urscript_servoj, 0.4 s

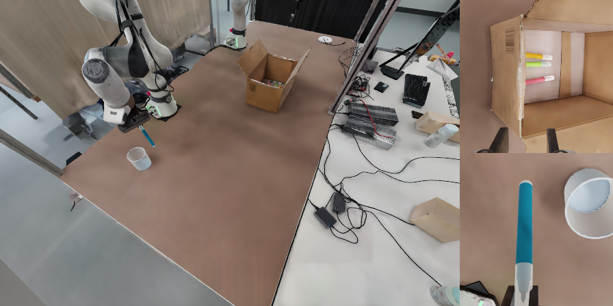R joints -31 -16 -23 -138 -12 103 -25, 181 -839 241, -28 20 -94, -40 -91 -8, 15. L joints 11 -2 -31 -112 -33 118 -7, 525 222 385, 1 -53 -85, 2 -85 53, 34. Camera 846 -1152 849, -29 50 -82, 87 49 -1
servoj([-0.5436, -0.2847, -0.4023, -2.4153, -0.2038, 1.8021, -0.4297]) # right
rq_move(212) # right
servoj([0.1851, -0.0310, -0.5461, -1.9555, -0.5841, 2.0570, -0.1263]) # left
rq_move(156) # left

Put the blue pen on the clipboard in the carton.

servoj([-0.4348, -0.3204, -0.3563, -2.4319, -0.0817, 1.7871, -0.5608]) # right
rq_move(255) # right
rq_move(155) # left
